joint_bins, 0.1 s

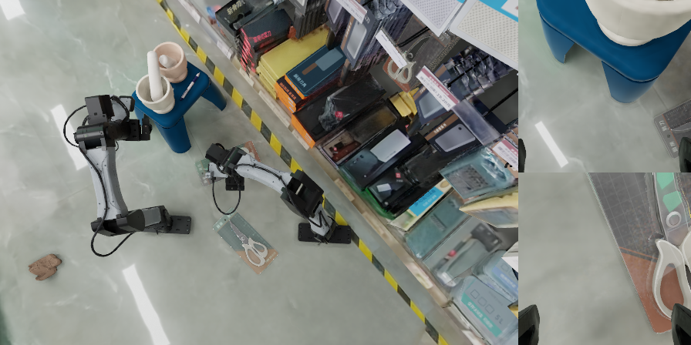R joints 61 114 90 -61 1 -32, 193 41 85, 7 9 -99, 100 6 7, 87. L joints 13 78 99 -83 6 10, 280 356 312, 47 0 -88, 1 -100 1, 98. Camera -107 -101 1271, 26 4 -97, 6 -100 -3

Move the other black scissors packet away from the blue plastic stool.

123 137 142 123 125 112 223 128 128 128 128 128 128 255
